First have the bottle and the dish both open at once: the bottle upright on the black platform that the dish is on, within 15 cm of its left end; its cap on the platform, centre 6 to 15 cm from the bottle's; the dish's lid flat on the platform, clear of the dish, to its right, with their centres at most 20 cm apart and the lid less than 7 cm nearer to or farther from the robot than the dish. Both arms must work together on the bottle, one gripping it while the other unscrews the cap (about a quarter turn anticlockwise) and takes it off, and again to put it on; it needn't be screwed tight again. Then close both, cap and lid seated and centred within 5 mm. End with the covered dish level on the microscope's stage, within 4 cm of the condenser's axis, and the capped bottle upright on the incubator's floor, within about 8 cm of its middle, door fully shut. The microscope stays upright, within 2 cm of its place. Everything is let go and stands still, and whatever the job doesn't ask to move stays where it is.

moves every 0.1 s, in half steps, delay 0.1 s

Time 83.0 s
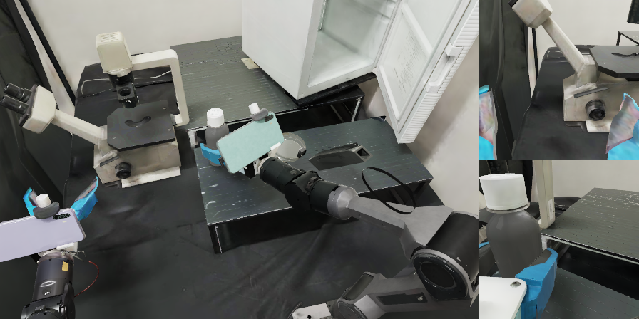C549 R483648391440529575578500562066 L398650358470508595595500530109

R552340533507510504490 L483478498506496503500
R566362538510514507490 L483478498507496501500
R576394542510518504490 L483478498507496501500
R580420543510520504490 L483478498506496503500
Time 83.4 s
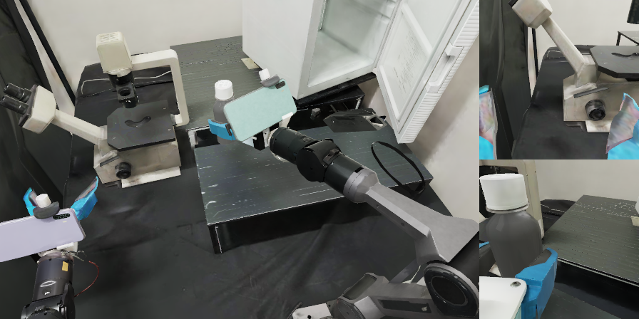C549 R490631396444531577581500558066 L398650358470508595595500530109

R583436546509520505490 L483478498506496503500
R586440546511522505490 L482478496506494503500
R586438546514522505490 L480478498506494503500
R586436546513522507490 L480478498506494503500
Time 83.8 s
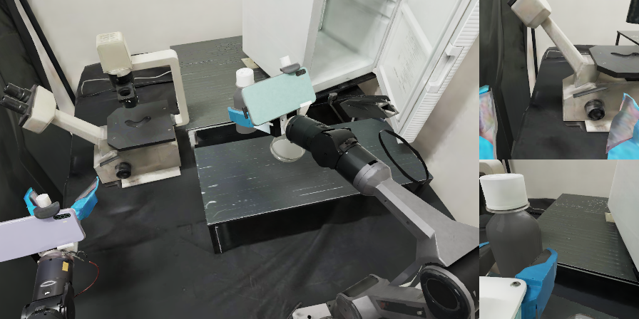C549 R503629403453534582587500550066 L398650358470508595595500530109

R589436549514522505490 L482478496507494501500
R587436547514522505490 L483478498507496501500
R587438547514524505490 L483478498506496503500
R589442549513524504490 L483478498506496503500
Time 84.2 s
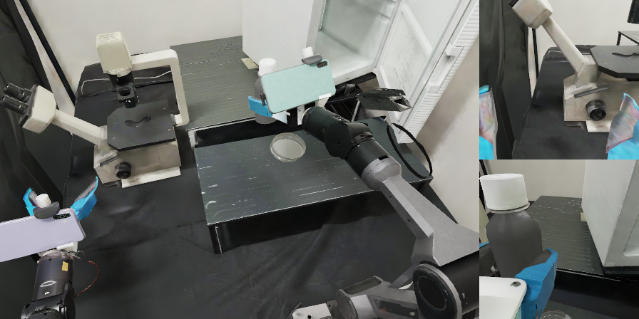C549 R516626409462533587592500540066 L398650358470508595595500530109

R588446550513524504490 L483478498506496503500
R589450552511522503490 L483478498507496501500
R590452550511522503490 L483478498507496501500
R590452550511522503490 L480478498507494501500
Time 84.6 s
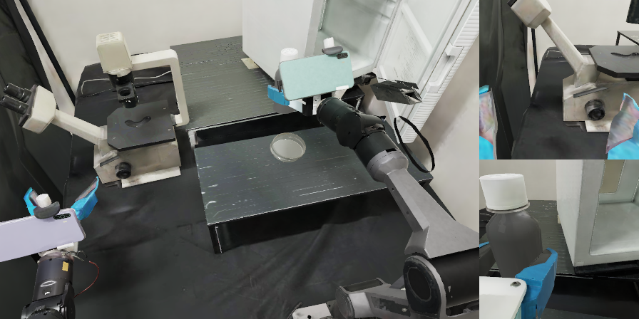C549 R529623417472532591596500529066 L398650358470508595596500530109

R589450549513522501490 L480476498506494503500
R592450549513520501490 L482476496506494503500
R590450547513520501490 L480478498506494503500
R592450546513520501490 L483478498506496503500
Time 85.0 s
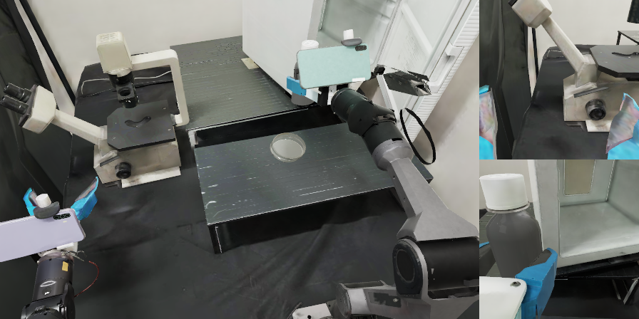C549 R541622424482532593598500519066 L398650358470508595595500530109

R592452546513520501490 L483476498506496503500
R593452544511520500490 L483476498507496501500
R594456546511520500490 L483476498507496501500
R594460543514520500490 L483476498507496501500
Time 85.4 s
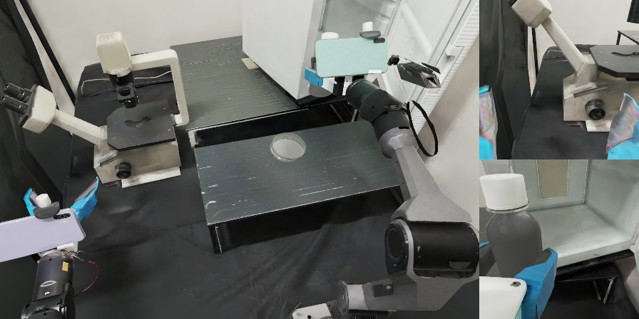C549 R554620431490531594599500510066 L398650358470508595595500530109

R596462542514520500490 L483476498506494503500
R589462552516518498490 L480476498507494504500
R586458563517518500490 L480476498507494504500
R581454566518518498490 L480476498507496501500
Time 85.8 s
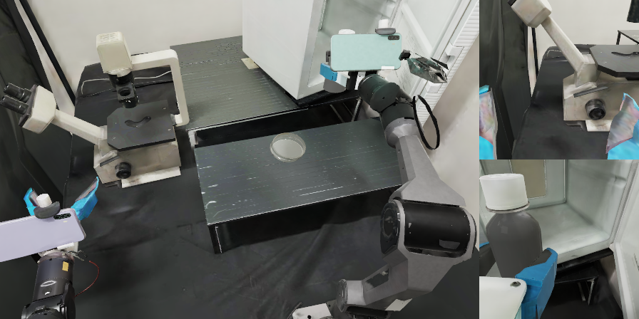C549 R566622439496531595600501504066 L398650358470508595595500530109

R560454574518514498490 L480476498507496501500
R540454580518508498490 L480476498507494501500
R527452584517504497490 L483476498506496503500
R518452586516502498490 L482476496507494504500
